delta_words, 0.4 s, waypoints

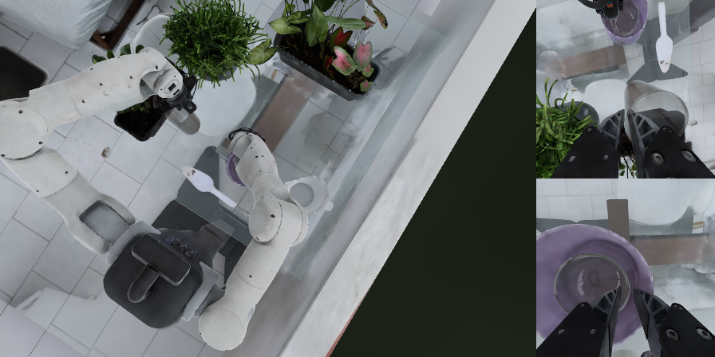R -54 1133 160, 3 100 4, 58 -5 81, 18. L -273 924 310, -1 100 0, -71 -1 -70, 4. Camera 1191, 0 100 7, 100 0 0

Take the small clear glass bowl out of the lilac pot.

R down 11 near 1 tipaway 0 close 1 L right 0 tipaway 0 close 4
